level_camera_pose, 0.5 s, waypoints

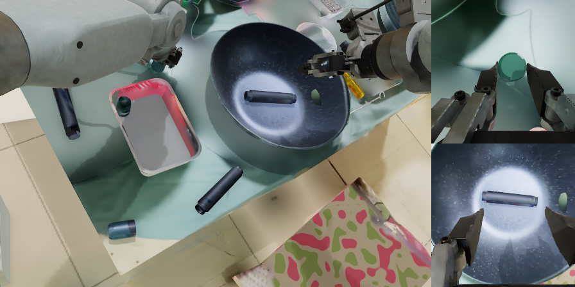R 355 510 472, -12 87 49, 97 0 24, 59. L 85 667 555, 18 86 47, 93 1 -36, 28. Camera 701, 26 84 47, 95 -30 0
R589628368488587549597500524059 L521667389518586547593501464028

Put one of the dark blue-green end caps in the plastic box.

R589628368488587549597500524060 L521656385517586547593501464017
